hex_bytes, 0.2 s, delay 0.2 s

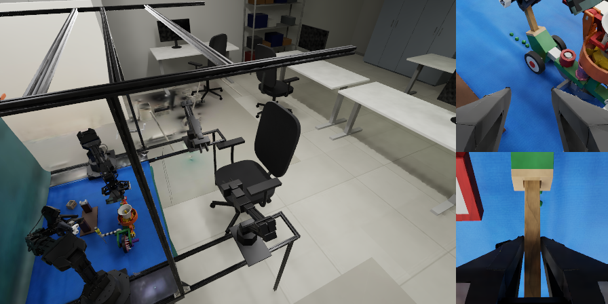R -657 1064 894, -10 96 26, -93 1 -37, 11. L -737 951 648, 31 45 84, 94 0 -34, 31. Camera 1182, 0 63 77, 100 0 0

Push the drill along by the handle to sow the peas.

80B80180A7FB7F77FC8B780080080080080080083D
